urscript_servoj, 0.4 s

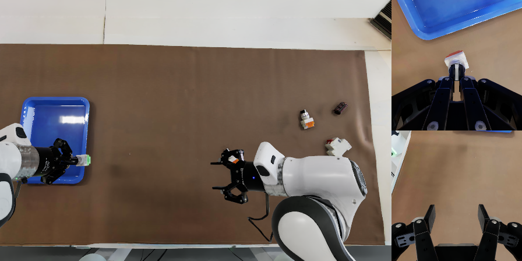R joints 42 -16 -16 -137 50 130 -98, 411 -68 229, -4 70 -71, 100 6 0, 66. L joints 3 -18 -6 -136 -12 118 -66, 451 373 185, 1 -15 -99, 95 -31 6, 9. Camera 454 2 875, 14 -2 -99, 0 -100 2
servoj([0.7283, -0.2842, -0.2776, -2.3966, 0.8705, 2.2730, -1.7133]) # right
rq_move(65) # right
servoj([0.0479, -0.3193, -0.1066, -2.3692, -0.2131, 2.0642, -1.1499]) # left
rq_move(229) # left

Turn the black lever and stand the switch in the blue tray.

servoj([0.7294, -0.2842, -0.2776, -2.3967, 0.8705, 2.2738, -1.7133]) # right
servoj([0.1113, -0.2510, -0.0886, -2.3118, -0.0649, 2.0680, -1.1369]) # left
rq_move(254) # left
